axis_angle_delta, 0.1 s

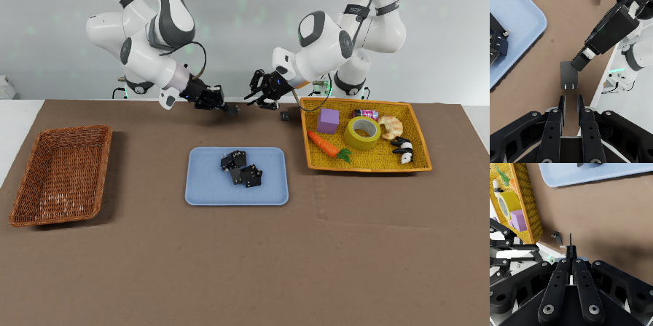R 275 -78 123, -8 74 -67, -19 -67 -72, 2. L 266 2 148, -18 -67 -72, -70 -43 57, 18. Camera 1033 -45 868, -58 3 -81, 2 100 2

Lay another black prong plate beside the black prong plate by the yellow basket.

right position: 0.0 0.0 0.0; gripper: 0.0
left position: 0.0 0.0 0.0; rotation: -0.60 -0.16 0.79 0.1; gripper: 4.1
